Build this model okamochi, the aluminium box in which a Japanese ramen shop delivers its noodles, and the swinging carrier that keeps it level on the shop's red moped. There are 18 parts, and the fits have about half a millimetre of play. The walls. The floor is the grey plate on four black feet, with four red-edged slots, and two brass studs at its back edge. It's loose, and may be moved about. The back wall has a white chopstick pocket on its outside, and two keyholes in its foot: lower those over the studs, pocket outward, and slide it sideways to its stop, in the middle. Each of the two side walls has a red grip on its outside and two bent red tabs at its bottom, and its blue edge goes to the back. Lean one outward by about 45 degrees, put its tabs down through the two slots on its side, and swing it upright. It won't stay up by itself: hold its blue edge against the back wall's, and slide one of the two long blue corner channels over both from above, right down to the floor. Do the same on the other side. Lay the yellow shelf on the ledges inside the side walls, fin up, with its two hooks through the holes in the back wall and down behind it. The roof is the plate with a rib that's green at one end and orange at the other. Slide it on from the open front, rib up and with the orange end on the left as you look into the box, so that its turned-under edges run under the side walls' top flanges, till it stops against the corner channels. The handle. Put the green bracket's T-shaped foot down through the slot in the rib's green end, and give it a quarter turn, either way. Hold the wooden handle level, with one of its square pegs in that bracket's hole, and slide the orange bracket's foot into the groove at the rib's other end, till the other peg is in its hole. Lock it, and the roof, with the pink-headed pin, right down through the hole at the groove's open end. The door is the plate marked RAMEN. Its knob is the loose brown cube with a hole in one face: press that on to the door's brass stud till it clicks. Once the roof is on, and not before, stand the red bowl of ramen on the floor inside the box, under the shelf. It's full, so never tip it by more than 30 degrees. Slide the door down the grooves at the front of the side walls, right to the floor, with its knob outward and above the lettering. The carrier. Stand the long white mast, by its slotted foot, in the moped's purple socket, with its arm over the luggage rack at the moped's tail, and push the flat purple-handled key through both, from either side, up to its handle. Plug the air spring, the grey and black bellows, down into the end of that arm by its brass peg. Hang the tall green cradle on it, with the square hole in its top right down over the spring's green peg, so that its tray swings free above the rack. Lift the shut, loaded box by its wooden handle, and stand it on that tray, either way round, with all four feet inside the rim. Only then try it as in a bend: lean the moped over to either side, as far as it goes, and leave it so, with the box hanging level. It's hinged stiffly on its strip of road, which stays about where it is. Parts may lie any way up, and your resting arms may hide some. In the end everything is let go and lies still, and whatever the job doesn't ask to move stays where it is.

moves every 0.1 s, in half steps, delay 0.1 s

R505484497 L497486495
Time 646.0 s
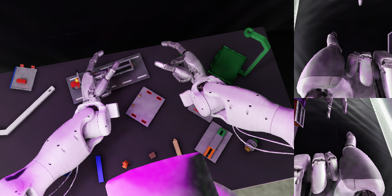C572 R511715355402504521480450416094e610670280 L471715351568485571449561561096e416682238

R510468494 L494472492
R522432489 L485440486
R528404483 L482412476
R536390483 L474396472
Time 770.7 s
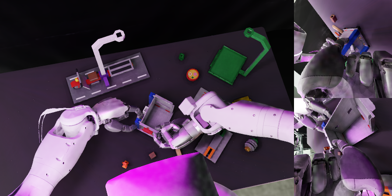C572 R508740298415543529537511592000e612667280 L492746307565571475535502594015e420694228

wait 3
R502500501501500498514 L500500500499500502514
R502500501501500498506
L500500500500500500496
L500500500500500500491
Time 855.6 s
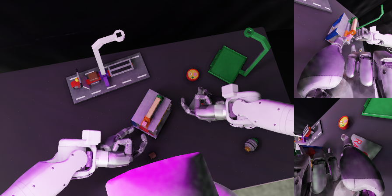C572 R545750341460532586591499542060e618661277 L493727295555521581584488447029e401672217

R527516553503528511500
R514510531500518506500e504536485
R506504514499508502500e509526482
R506504502
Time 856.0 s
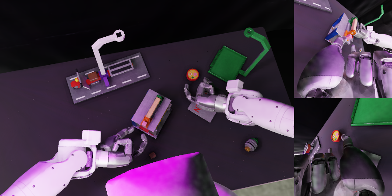C572 R547752347469530590595503532060e617666276 L493727295554521581584488447029e401672217

hold
hold
R499504510
R494508521500502500500
R487512532
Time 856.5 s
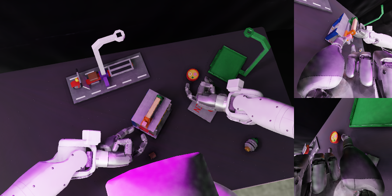C572 R547753350470530590595502531060e616668276 L493727295554521581584488447029e401672217

R486514538e477538500
R488510530e486538492
R493510517
R496508507500502500489
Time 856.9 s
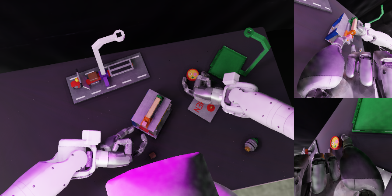C572 R545755356470530591595502531060e613673276 L493727295554521581584488447029e401672217

R498508499500500500489
R498506499500500500483e504522485
R498502499500500500490e507524481
R502502499500500500487
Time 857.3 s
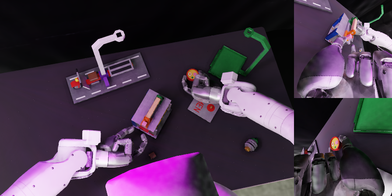C572 R544756356470529591595503530044e612676275 L493727295554521581584488447029e401672217

R502504499500500500488
R501504498498500499488
hold
hold
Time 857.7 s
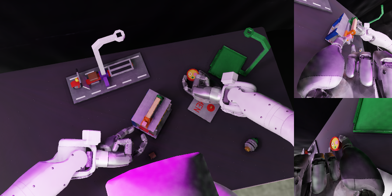C572 R545756357470530591595503530044e613676274 L493727295554521581584488447029e401672217

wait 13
R501486498
R501470498
R516452486499492502490
R529446471499482504490e551476466
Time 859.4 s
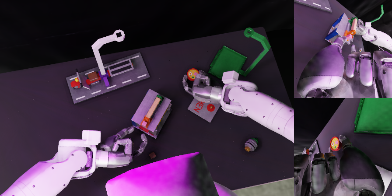C572 R545751354467531589594503533044e617674272 L493727295554521581584488447029e401672217

R527452453497476503490e550480460
R520462435497470503490
R502472430499468504490
R488480430498470501490
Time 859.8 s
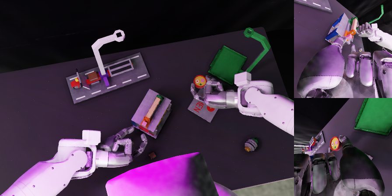C572 R549743341448531580585506553044e625669267 L493727295554521581584488447029e401672217

R471488432499472502490
R462494434501476502490
R451502437502478501490
R447506442502480501490
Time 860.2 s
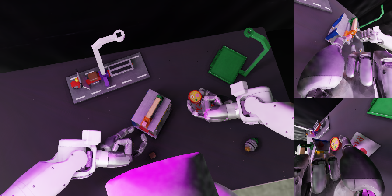C572 R541742327434531568573506568044e627667265 L493727295554521581584488447029e401672217

R443508443502482501490
R442510447502482499490e490524499
R439514450502484499490e485528500
R438516452502486499490
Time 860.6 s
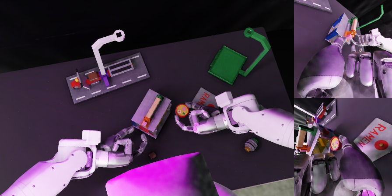C572 R529744315426531560564504577044e624671266 L493727295554521581584488447029e401672217

R443520464504490501490
R449526474502492501490
R466526489
R481520503
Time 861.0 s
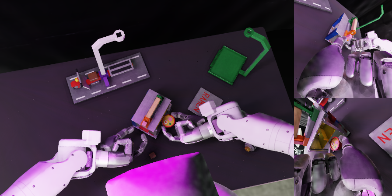C572 R519750309423531555559503581044e620676268 L493727295554521581584488447029e401672217

R493510504
hold
hold
hold
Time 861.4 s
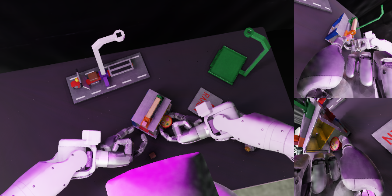C572 R518751310422531555559503581044e618678269 L493727295554521581584488447029e401672217

R499498502507500504490
R499498502512498508490
R500500500510496509490
R500500500511498507490
R499500502507500504490
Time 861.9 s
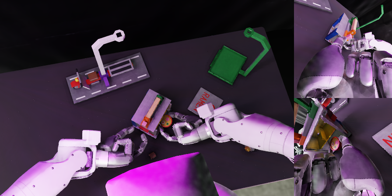C572 R518751310420521556557499582044e618678268 L493727295554521581584488447029e401672217

hold
hold
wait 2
R500498500500494500490
R500498500501490498490
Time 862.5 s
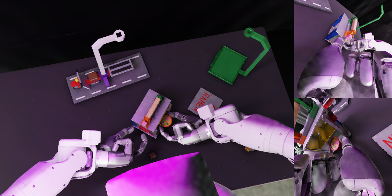C572 R518751310419520555556499583044e618679269 L493727295554521581584488447029e401672217

R493502504
R486506506
R485506508
R485504508
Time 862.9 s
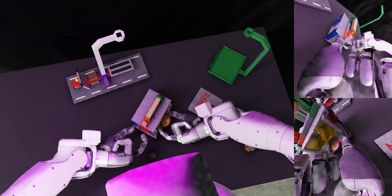C572 R516752311418521553554498584044e616679270 L493727295554521581584488447029e401672217

R490506506
R498510501e496516493
R500506500e498512491
R500504500
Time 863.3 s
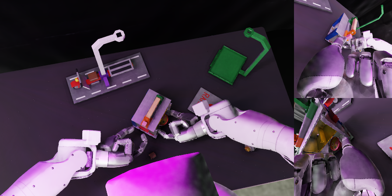C572 R514752312418520553554498584044e614681270 L493727295554521581584488447029e401672217

R502504499
R502504499
R502504499
R502504499
R501504498
R501504498
R502504499
R502504499
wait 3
R502502501496500499490
R502502501492500498490
R502502501488498499490
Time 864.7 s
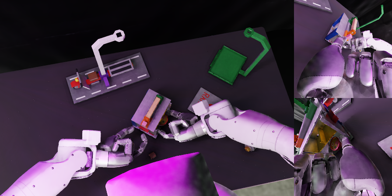C572 R514753312418522553554501584044e614681270 L493727295554521581584488447029e401672217

R502502501488498499490
R500502500490498497490
R500504500492498498490
R501504502
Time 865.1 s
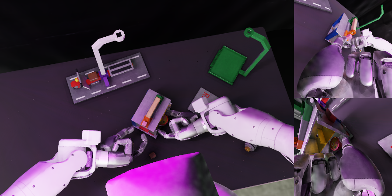C572 R514753312417526549553507585044e613681271 L493727295554521581584488447029e401672217

hold
hold
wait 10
R502498501502498499490
R502494501503496497490
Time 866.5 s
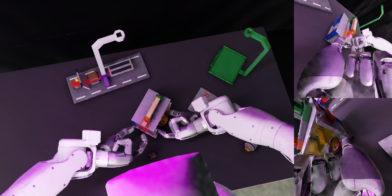C572 R514753312417527549552507585044e613681271 L493727295554521581584488447029e401672217

R509492498
R514490495
R516492494
R514494494
